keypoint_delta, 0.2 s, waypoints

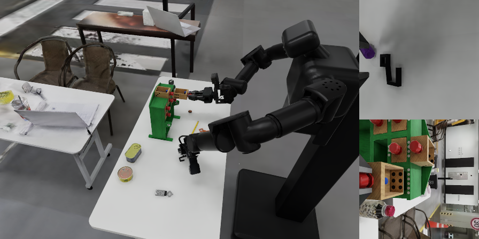R 67 820 1061, -95 21 22, 23 0 97, 20. L 30 997 810, -15 82 55, -97 0 -25, 32. Camera 1042, 0 69 73, 100 0 0

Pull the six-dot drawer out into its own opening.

R496507504501492511495492486 L500500500496500499504500502
